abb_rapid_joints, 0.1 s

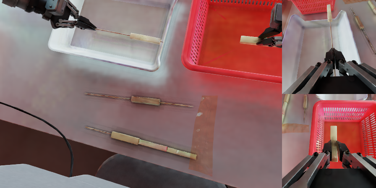R joints -25 38 -5 84 3 -13 -87, 460 -221 158, -3 54 -84, 100 5 0, 15. L joints 34 -39 0 -75 -11 -1 83, 445 240 105, -2 -68 -73, -100 2 0, 2. Camera 184 -164 845, 13 27 -95, 24 -94 -24
T_ROB_R: MoveAbsJ [-25.3,37.6,-4.6,83.7,3.5,-12.5,-87.0], vmax, fine, tool0;
T_ROB_R: g_MoveTo 15.5;
T_ROB_L: MoveAbsJ [34.4,-39.1,0.4,-74.8,-11.0,-1.4,83.0], vmax, fine, tool0;
T_ROB_L: g_MoveTo 1.7;

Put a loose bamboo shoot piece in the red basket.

T_ROB_R: MoveAbsJ [-13.2,42.8,-13.6,67.7,3.8,-6.5,-87.6], vmax, fine, tool0;
T_ROB_R: g_MoveTo 0.2;
T_ROB_L: MoveAbsJ [21.6,-45.2,5.4,-57.9,-8.9,-7.0,87.6], vmax, fine, tool0;
T_ROB_L: g_MoveTo 0.0;
